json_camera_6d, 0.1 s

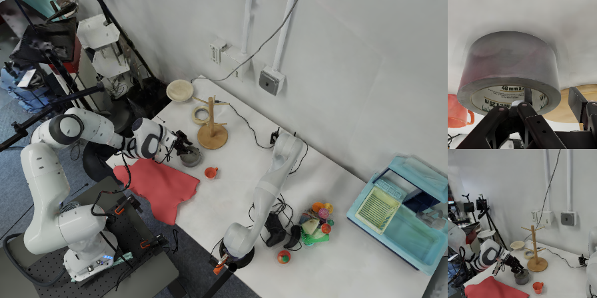R -176 -5 1619, 61 31 73, -9 -89 45, 45. Camera 1484, 1 -45 -89
{"arm": {"position": [-0.176, -0.005, 1.619], "rotation": [-0.787, 0.343, 0.512, -0.094, -0.888, 0.450], "gripper": 0.045}}

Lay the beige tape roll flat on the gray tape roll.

{"arm": {"position": [-0.177, -0.004, 1.620], "rotation": [-0.793, 0.339, 0.507, -0.093, -0.889, 0.449], "gripper": 0.045}}
